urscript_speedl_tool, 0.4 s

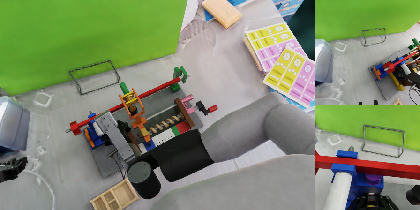R -146 845 239, -45 57 69, 84 0 55, 11. L -334 685 99, 24 82 52, 96 -27 -1, 23. Camera 928, 0 94 34, 100 0 0

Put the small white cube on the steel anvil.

speedl(in_tool([0.005, 0.000, 0.002, 0.00, 0.02, 0.03]), a=5) # right
rq_move(163) # right
speedl(in_tool([0.000, 0.000, 0.000, 0.00, 0.00, 0.00]), a=5) # left
rq_move(170) # left
